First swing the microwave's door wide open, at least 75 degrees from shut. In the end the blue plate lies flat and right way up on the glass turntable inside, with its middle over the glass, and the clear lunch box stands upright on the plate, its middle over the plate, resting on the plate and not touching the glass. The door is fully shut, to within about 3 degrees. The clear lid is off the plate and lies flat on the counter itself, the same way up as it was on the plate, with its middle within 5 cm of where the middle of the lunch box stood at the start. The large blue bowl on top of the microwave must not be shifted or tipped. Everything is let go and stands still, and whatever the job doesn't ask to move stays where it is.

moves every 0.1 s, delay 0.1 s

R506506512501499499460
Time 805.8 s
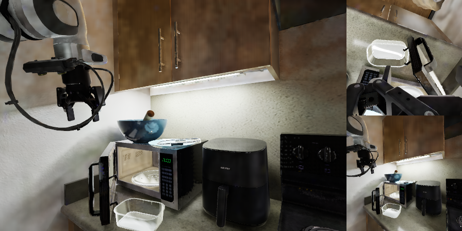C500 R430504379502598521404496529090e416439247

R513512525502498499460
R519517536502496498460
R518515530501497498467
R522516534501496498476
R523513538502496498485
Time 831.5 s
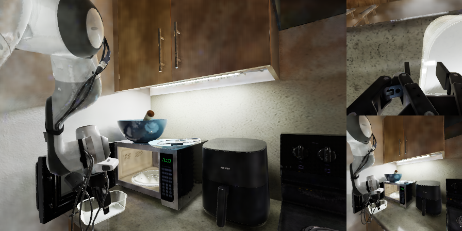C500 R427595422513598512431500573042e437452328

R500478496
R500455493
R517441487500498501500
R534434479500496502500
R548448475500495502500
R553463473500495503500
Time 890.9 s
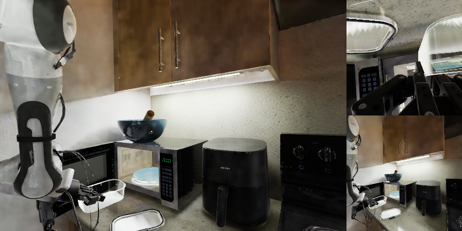C500 R426582422559552562434487574010e424450325

hold
hold
R498499501
R498499501
hold
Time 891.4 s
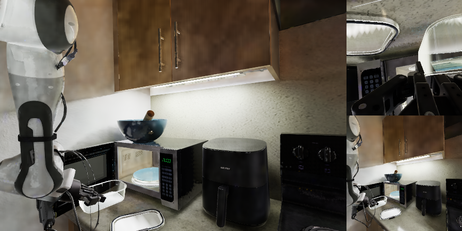C500 R426582422559553561435486575010e425450325

hold
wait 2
R509489513498498498490
R518479524497497497490
R525473533497496496490
R529472537497496497490
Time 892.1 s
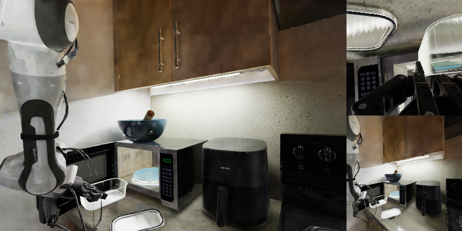C500 R429578426559553561433489574010e426449325

R524479530497496497490
R523486531498495498490
R523491534498495498490
R519495531499495499490
R522499535499494499490
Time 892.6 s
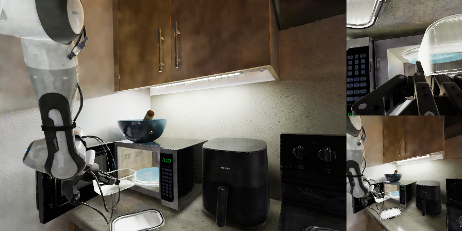C500 R439569437558553562430493571010e430448323

R524503539500494499490
R521507536500494499490
R524510539499495500490
R524511541499495500490
R521511538499495500490
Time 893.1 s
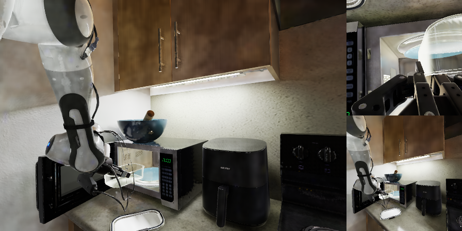C500 R448567448555553564427493568010e434451326

R522511541500495499490
R524513543500495499490
R520513539500496499490
R522515541500496499490
R523515543500496500490
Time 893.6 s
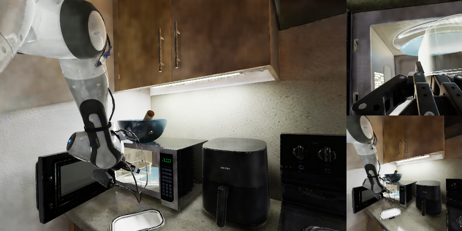C500 R457566460553553566425493566010e439456332

R520515539500496500490
R522516542499496499490
R524516544499496499490
R520516539499496499490
R518517536
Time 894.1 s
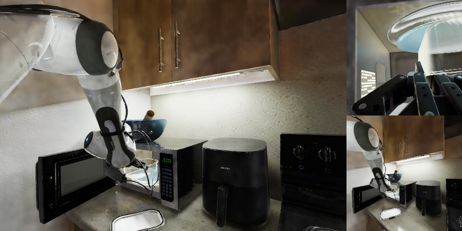C500 R465566472551553568423493564010e443464337

R515518532
R514518531
R513518530
R510518523
R509518521
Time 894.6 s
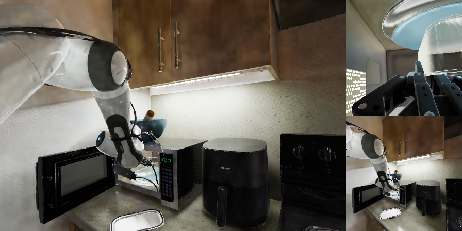C500 R471567480551553568423493563010e446470342

R508518519
R507517518
R505516514
R504517513
R503518512
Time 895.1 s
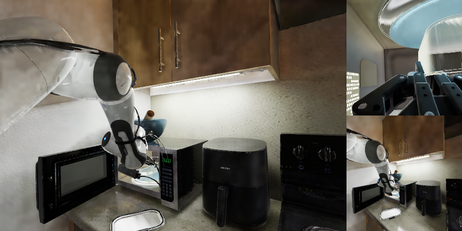C500 R474568485551553568423493563010e448475344

R503518511
R503520510
R503521510
R502520508
R501518507
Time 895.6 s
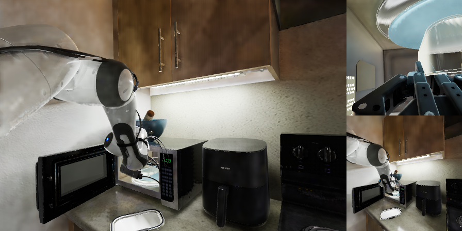C500 R475569487550553568423493563010e448478346

R500517505
R499515504
R499515503
R499515503
R499514503
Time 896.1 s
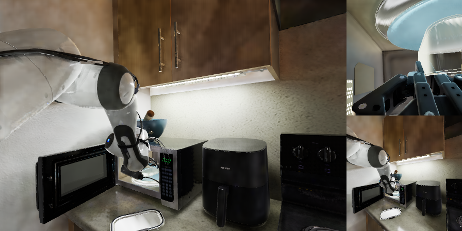C500 R476571488550553568422493563010e449480346

R499510502
R498504502
R498499502
R498496501
R499496500
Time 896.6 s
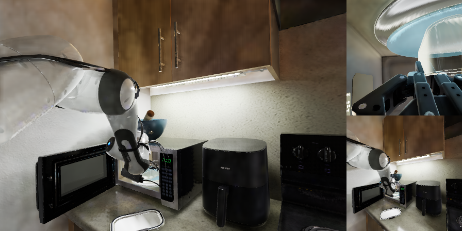C500 R475574489550554568422494562010e448482348

R500498499
R501499498
R501500497
R501500497
R500500498
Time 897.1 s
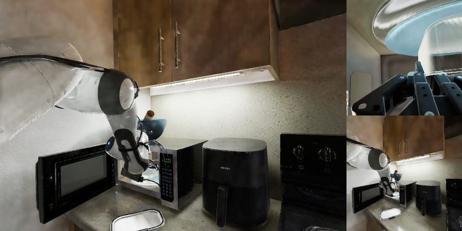C500 R475574489550553568422494562010e448482348

R500500498
R500499498
R500499498
R500500498
R500500498
R500500498
R500500498
R500499498
R500499498
R500499498
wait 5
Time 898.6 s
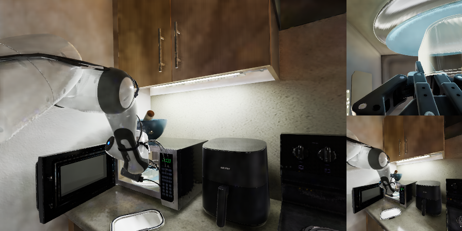C500 R475574489550554568422494562010e448482347

hold
R501500500501501500522
R501500500501501500522
R500500500501500500522
R500501500500500500513
R500501500500500499505
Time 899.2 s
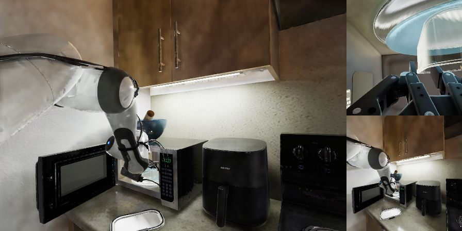C500 R475573489550553568422493563032e448482347

hold
hold
hold
hold
hold
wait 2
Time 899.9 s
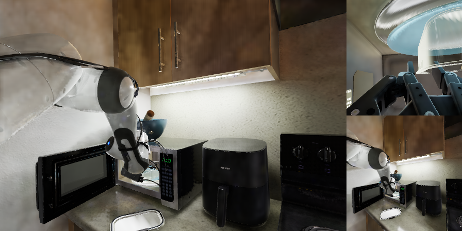C500 R476574488550553568422494563032e448481347

R497498498
R495496495
R492492490
R489487486
R487483483
R486481480
